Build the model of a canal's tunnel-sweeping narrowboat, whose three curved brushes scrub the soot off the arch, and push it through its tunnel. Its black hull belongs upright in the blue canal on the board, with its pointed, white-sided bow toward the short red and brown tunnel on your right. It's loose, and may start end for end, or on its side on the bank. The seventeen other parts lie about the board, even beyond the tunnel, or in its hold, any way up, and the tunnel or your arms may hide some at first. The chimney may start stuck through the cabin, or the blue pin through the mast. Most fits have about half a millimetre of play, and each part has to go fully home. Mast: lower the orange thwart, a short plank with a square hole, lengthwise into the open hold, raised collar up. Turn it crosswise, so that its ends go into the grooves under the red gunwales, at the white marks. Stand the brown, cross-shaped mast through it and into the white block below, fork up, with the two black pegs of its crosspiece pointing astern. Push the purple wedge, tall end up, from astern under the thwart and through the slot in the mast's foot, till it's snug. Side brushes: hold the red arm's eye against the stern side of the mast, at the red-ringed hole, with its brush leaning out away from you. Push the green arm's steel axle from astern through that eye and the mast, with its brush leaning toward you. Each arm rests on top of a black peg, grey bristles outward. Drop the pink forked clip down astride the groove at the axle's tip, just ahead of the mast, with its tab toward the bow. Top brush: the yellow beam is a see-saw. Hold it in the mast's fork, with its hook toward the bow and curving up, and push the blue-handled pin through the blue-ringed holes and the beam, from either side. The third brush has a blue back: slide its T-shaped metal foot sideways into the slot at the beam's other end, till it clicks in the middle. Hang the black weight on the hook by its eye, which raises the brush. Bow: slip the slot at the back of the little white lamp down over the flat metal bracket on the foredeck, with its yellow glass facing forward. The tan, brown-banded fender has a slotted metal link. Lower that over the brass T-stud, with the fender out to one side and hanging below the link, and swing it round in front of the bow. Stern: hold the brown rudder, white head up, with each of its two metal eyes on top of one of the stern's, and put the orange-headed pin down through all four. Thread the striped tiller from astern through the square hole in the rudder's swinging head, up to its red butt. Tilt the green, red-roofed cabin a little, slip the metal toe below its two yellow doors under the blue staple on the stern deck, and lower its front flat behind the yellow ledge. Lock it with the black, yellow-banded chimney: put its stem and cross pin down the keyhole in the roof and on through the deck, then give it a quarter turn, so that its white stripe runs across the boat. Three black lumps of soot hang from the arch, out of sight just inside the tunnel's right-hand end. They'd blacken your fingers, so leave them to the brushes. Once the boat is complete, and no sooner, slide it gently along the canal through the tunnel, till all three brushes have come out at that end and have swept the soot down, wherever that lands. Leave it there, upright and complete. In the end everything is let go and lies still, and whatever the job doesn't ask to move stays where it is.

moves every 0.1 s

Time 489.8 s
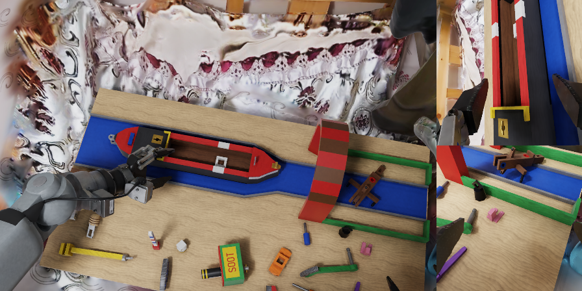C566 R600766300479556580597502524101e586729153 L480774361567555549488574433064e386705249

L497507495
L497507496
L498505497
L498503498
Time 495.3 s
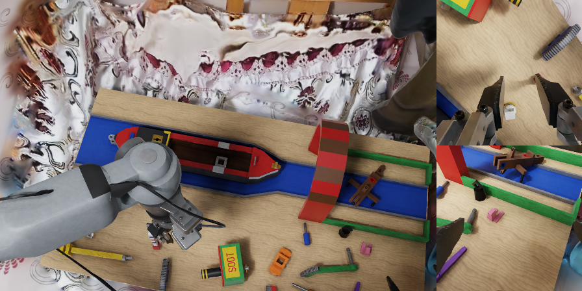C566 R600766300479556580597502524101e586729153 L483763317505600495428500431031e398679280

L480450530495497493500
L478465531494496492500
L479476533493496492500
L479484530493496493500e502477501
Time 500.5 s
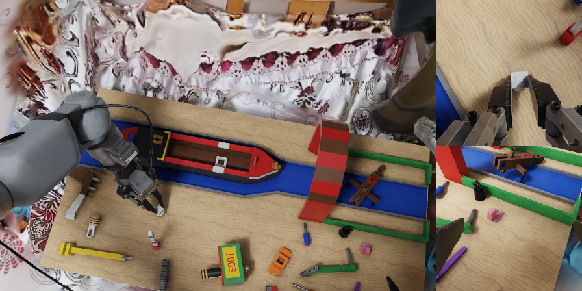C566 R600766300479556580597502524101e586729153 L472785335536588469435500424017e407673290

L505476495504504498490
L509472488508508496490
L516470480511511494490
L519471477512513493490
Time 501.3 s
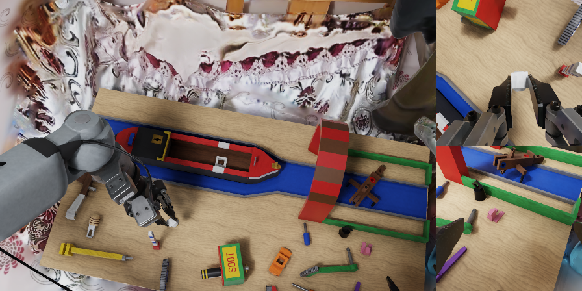C566 R600766300479556580597502524101e586729153 L482767322541590484417529451017e395667275

L526477485512514492490
L526478487512514492490
L524480490512514493490
L524479492513514493490
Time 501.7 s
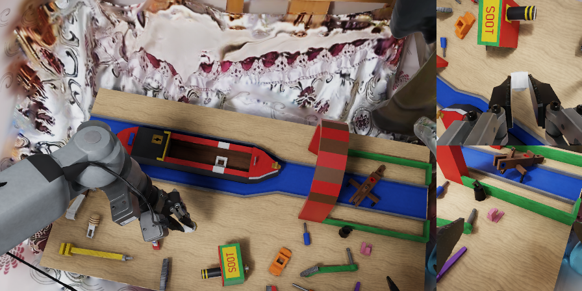C566 R600766300479556580597502524101e586729153 L492760318547588490413543475017e392668270

L525480495513514493490
L525481496513514493490e496509496
L525483498513514493490e498511498
L525485498512513493490
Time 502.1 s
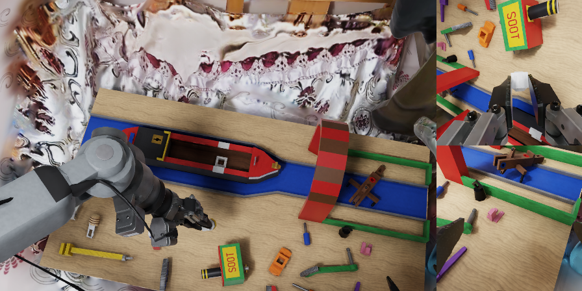C566 R600766300479556580597502524101e586729153 L501753317553585497415553501017e391671269

L524486501512513493490
L524487502512514493490
L524489504512514493490
L524489505512513493490
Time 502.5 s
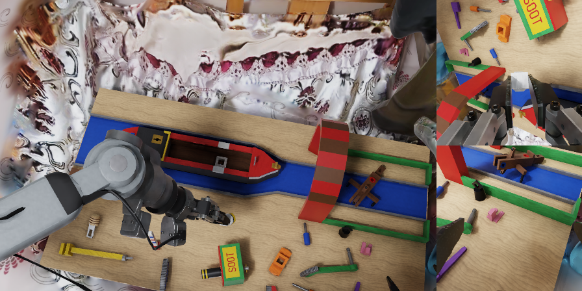C566 R600766300479556580597502524101e586729153 L511749319561579501423558527017e392672272

L523491507512513493490
L520493509512514494490
L518495511512513495490e510489512
L516496514512512495490
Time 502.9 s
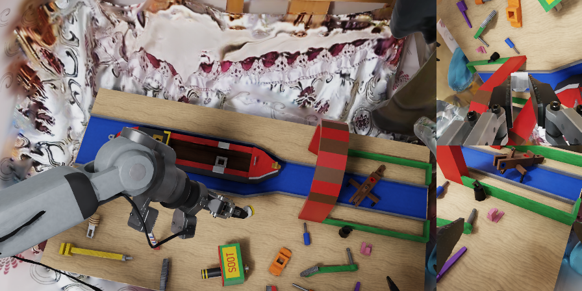C566 R600766300479556580597502524101e586729153 L519747322567574502436557552017e395668276

L517497515512513494490
L518498516512513493490
L517499518512512493490e512495514
L515500519512512493490e515489515
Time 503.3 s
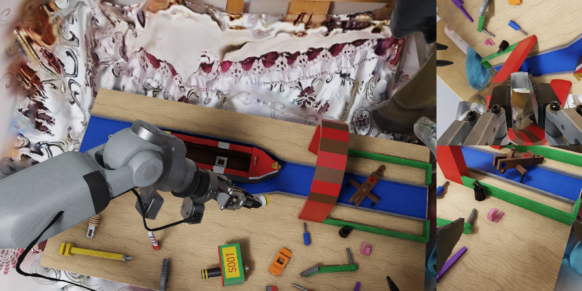C566 R600766300479556580597502524101e586729153 L526747328575567500454551573017e399670281

L510504522512513495490
L510505523512512494490
L509507524512512494490
L507509524511512494490e517502516
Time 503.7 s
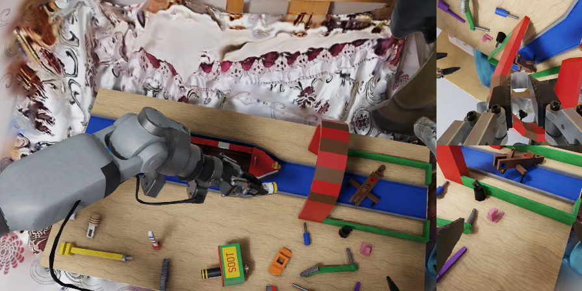C566 R600766300479556580597502524101e586729153 L530749335580560496474540588017e405670287

L505510527512512494490e518504516
L502512528512512494490
L501514528512512494490
L499516529512512494490
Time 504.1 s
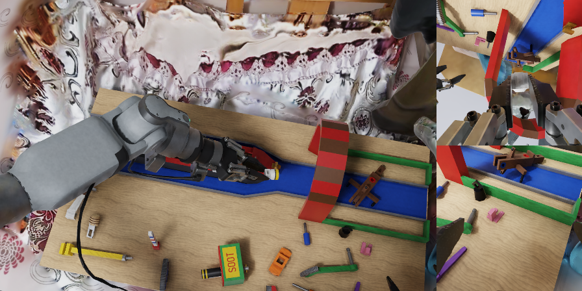C566 R600766300479556580597502524101e586729153 L531754345584554490496524597017e412674294

L497517531512511494490
L495517530511510495490
L496512521507506497490
L496509518505504497490
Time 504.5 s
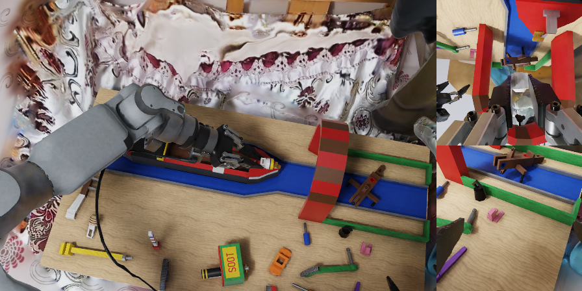C566 R600766300479556580597502524101e586729153 L530760353585550485510511599017e419679299

L496507516506505497490
L496508517505504497490
L497505514504504497490
L498504512504503498490
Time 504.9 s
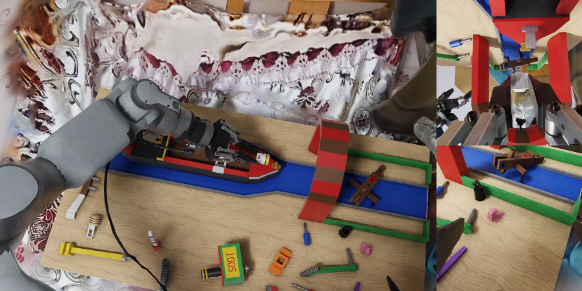C566 R600766300479556580597502524101e586729153 L528764357586548482518504598017e423683301

L499501509503501499490
L500500506
L501502504501501499490
L501503504
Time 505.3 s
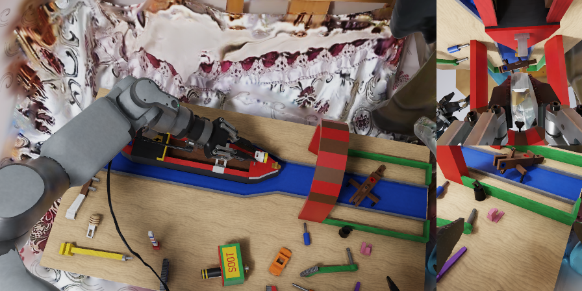C566 R600766300479556580597502524101e586729153 L527766359586548482519502598017e425685302

L500503505501501499490
L500502505
L501500504
L501498502
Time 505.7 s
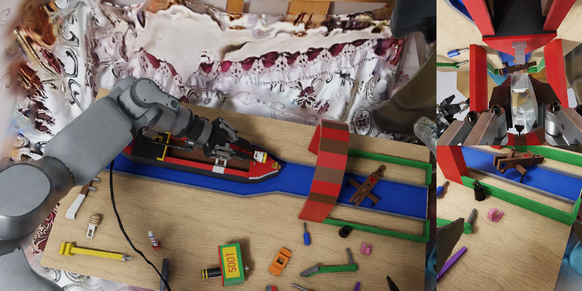C566 R600766300479556580597502524101e586729153 L527767359586548481520502598017e426686302

L501497502
L502497502
L502497502
L502497502
L501498502
L500498501
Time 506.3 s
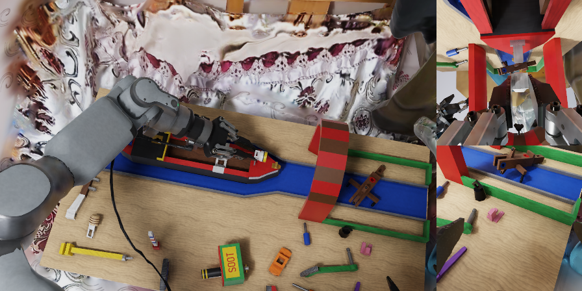C566 R600766300479556580597502524101e586729153 L527767360586548481520502598017e426687303

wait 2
L500501501
L499504501
L499506501
L499507499501500500490
L499505499
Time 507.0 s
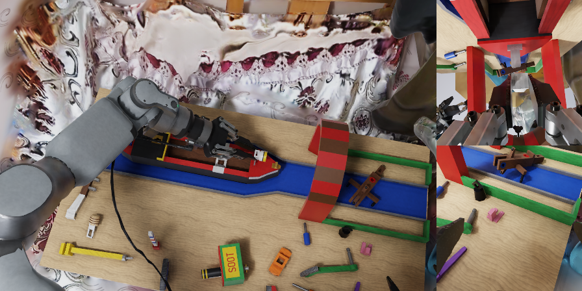C566 R600766300479556580597502524101e586729153 L527768361586547482520500598017e427687303

L499503498
L498503499
L498502499
L498502499
L498502499
L499502499
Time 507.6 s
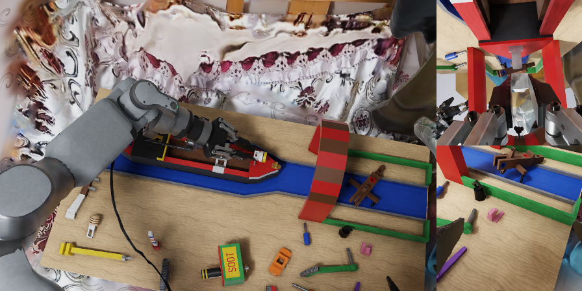C566 R600766300479556580597502524101e586729153 L527768360586547482520500598017e426687302

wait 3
L500501500
L500502500
L500503500
L500503500
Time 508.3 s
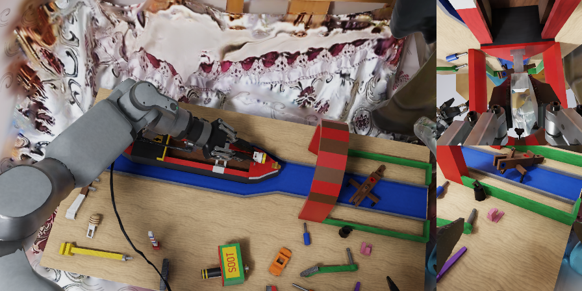C566 R600766300479556580597502524101e586729153 L527769360586548482520500598017e426688302

L500503500
L501503501
L501505501
L501506500
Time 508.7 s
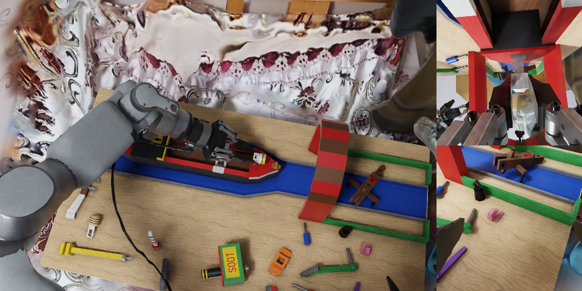C566 R600766300479556580597502524101e586729153 L527771360586548482520500598017e427689303

L500507500
L500505500
L500505500
L500505500
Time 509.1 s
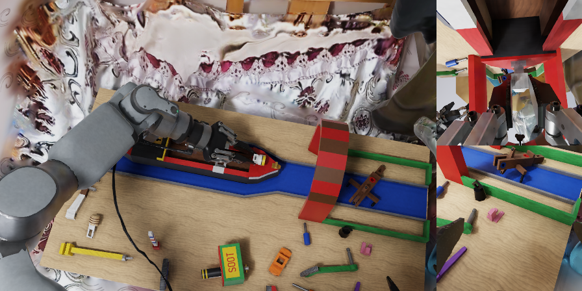C566 R600766300479556580597502524101e586729153 L527773360586547482520500598017e427690303

L500505500
L500505500
L500504500
L500503500
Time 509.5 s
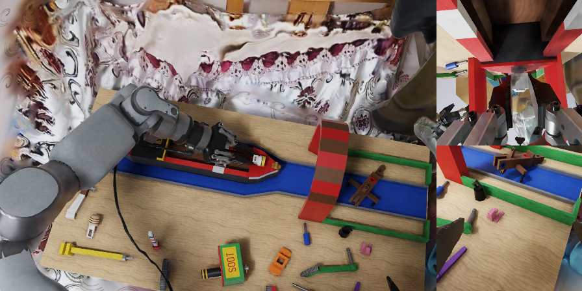C566 R600766300479556580597502524101e586729153 L527774360586547482520500598017e428691303

hold
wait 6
L500500500499500500514
L500500500499500500514
L500500501500500500512
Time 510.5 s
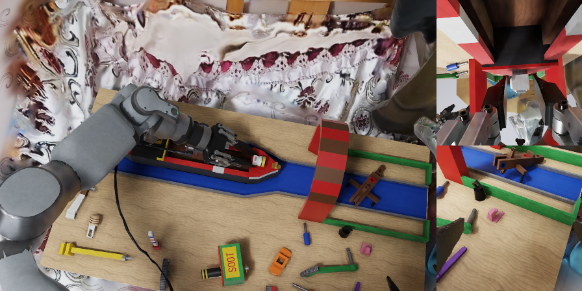C566 R600766300479556580597502524101e586729153 L527775360586548482520501598027e428691303

hold
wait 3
L497497501
L493495502
L487491504
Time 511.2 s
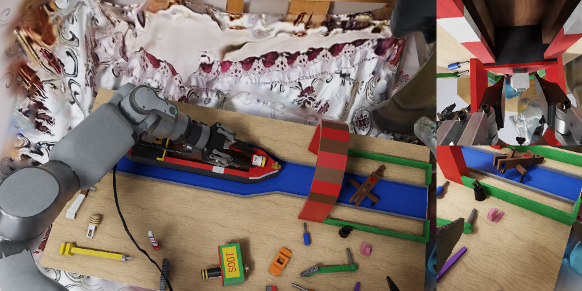C566 R600766300479556580597502524101e586729153 L525774360586548481521501598029e428690303

L483488505
L484489506
L487491505
L493494502
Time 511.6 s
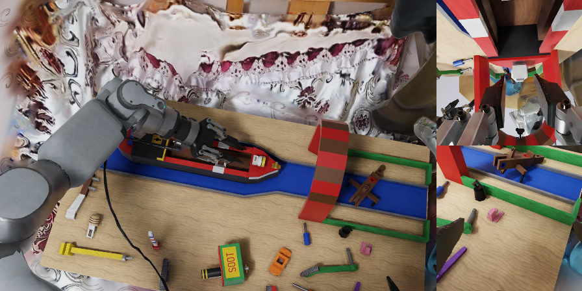C566 R600766300479556580597502524101e586729153 L520771361586548482520501598029e425689302

L497497502
L500498501
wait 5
L493500497500495500500
L487501495500491500500
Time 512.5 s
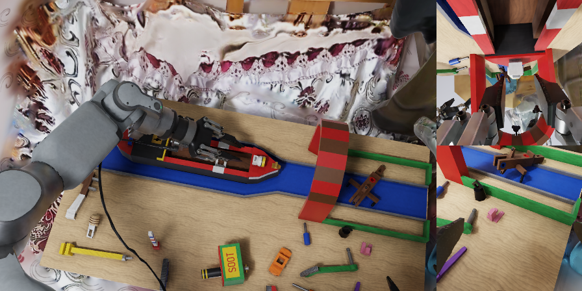C566 R600766300479556580597502524101e586729153 L518770362587547487515500599029e421687299

L475504486500488501500
L472504479499486500500
L477503480499489500500
L479503479499491500500
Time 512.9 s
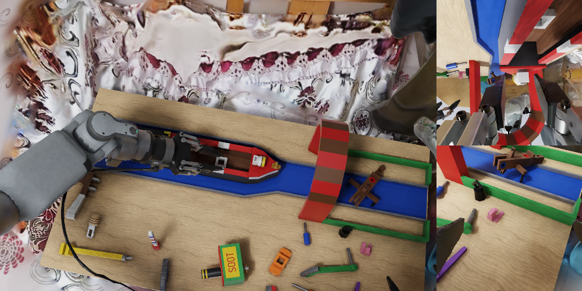C566 R600766300479556580597502524101e586729153 L508771357588548503497500600029e405684287

L475500479500490500500
L468503478499488500500
L470503477499489500500
L471503476499490500500
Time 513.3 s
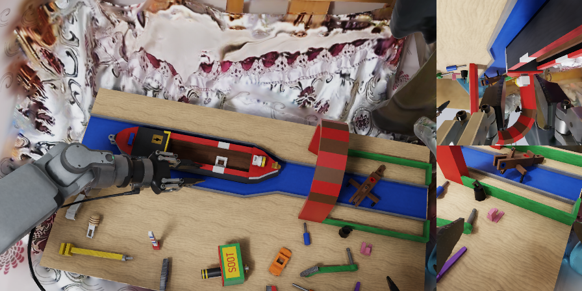C566 R600766300479556580597502524101e586729153 L495772350586548518480500598029e393681274

L470502477499489499500e473501457
L482502484499493499500e483503471
L482502484499493500500
L476500484500491500500
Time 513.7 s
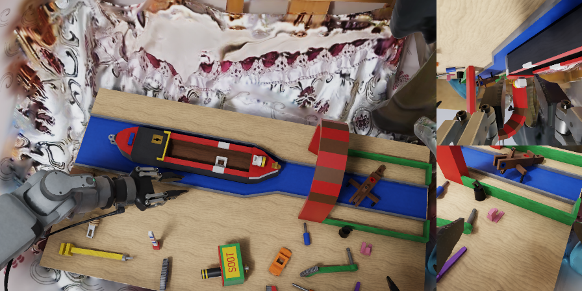C566 R600766300479556580597502524101e586729153 L486772345583548528468500595029e386681260

L467503480500489500500
L481503485500494500500
L482504483499494500505
L475502483500491500505
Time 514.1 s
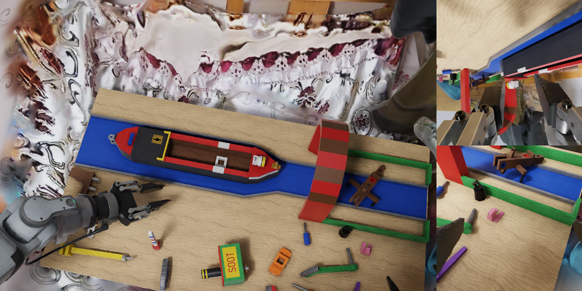C566 R600766300479556580597502524101e586729153 L476772339579547539457499590031e381680247

L467505479499489500500
L482504484499494499500
L482503485499493499500
L474503484499490500500
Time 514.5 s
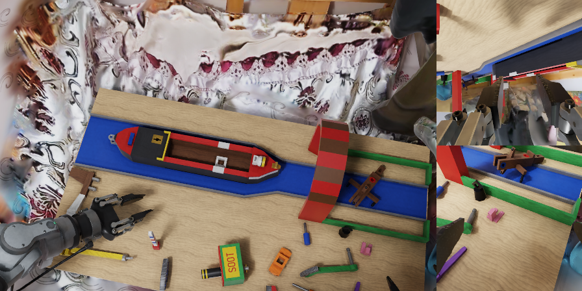C566 R600766300479556580597502524101e586729153 L466773334574547548446499584033e379678235

L466506479499488500500
L481505485499493500500
L481505485499493500500
L474504485500490500500
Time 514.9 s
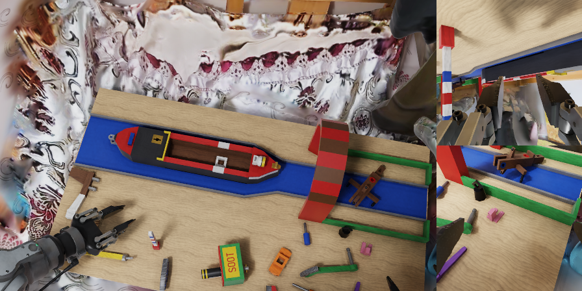C566 R600766300479556580597502524101e586729153 L455773329567547557435499576033e378677223

L466507481499487500500
L468507481499486500500
L470507483499485499500e503487477
L478507485499488499500e502487487
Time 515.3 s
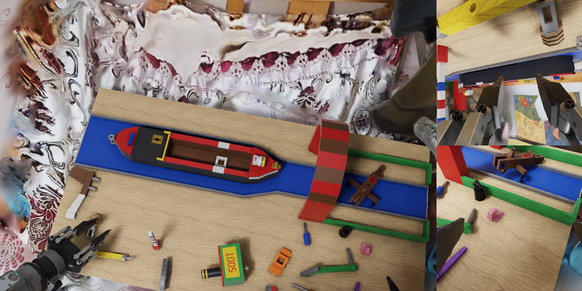C566 R600766300479556580597502524101e586729153 L442776323554546570421500562033e379673211

L481508489499488500500
L482507493499487500500
L486507492499489500500
L494505493499494500500
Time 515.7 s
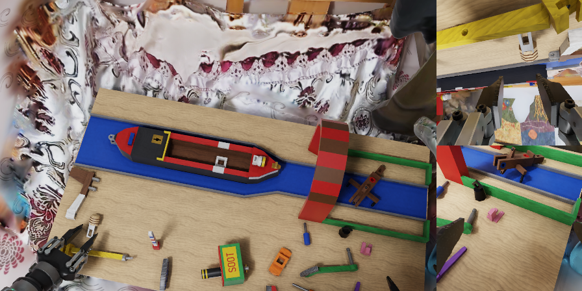C566 R600766300479556580597502524101e586729153 L435777322542547578412499548033e380671209

L496506497499493499500
L494507501499489499500
L497509500499490500500
L501506498499494500500
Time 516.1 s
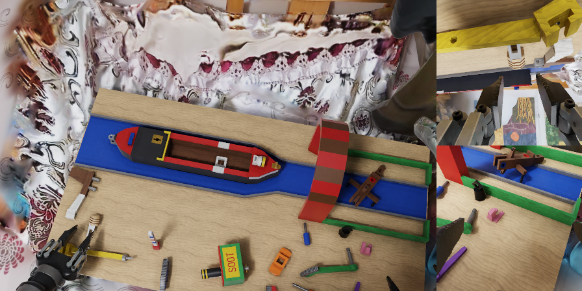C566 R600766300479556580597502524101e586729153 L432779323532547583407499536033e380671210

L502505499499496499500
L502505501500496499500
L504506502500497500500
L504506502499497500500
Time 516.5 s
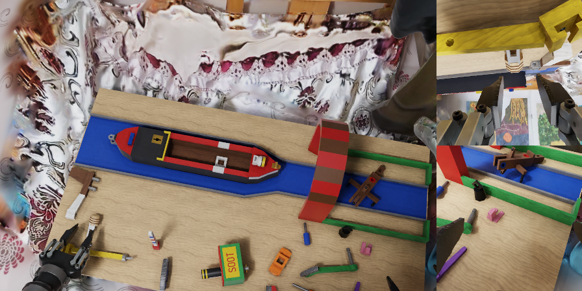C566 R600766300479556580597502524101e586729153 L432781324527546584405499531033e379672213

L503504501
L503503499
L501502498
L501502498
L501502498
L501502498
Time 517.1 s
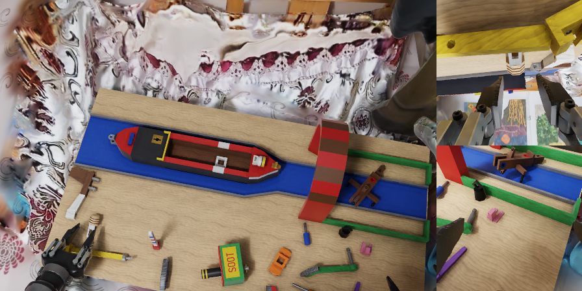C566 R600766300479556580597502524101e586729153 L433781325526547584405500530033e379673215

hold
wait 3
L502503503
L503505507
L503506509
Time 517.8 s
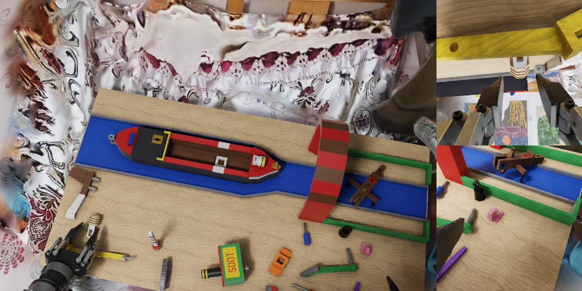C566 R600766300479556580597502524101e586729153 L435783326527547584405500530033e379674218

L502506510
L501505509
L500503508
L499502506
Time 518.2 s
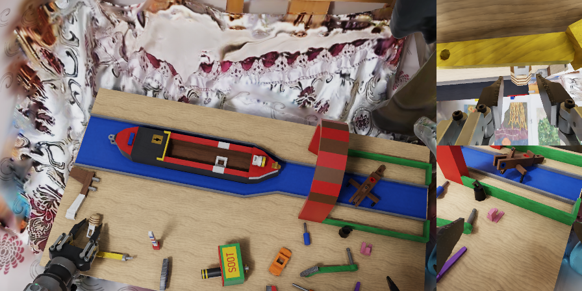C566 R600766300479556580597502524101e586729153 L436785329527547584405500530033e378676222

L500502506
L500502506
L500502507
L500502507
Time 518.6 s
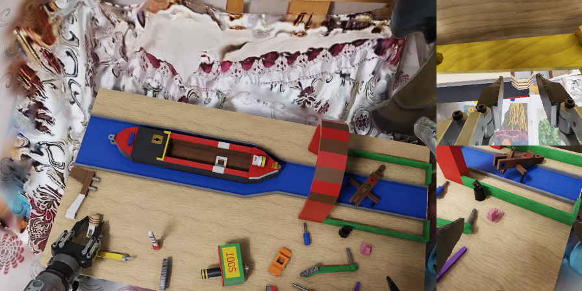C566 R600766300479556580597502524101e586729153 L436786331527547584405500530033e378677225

L499501505500499500467
L499500503500499500467
L499499502500500500478
L499499501500500500480
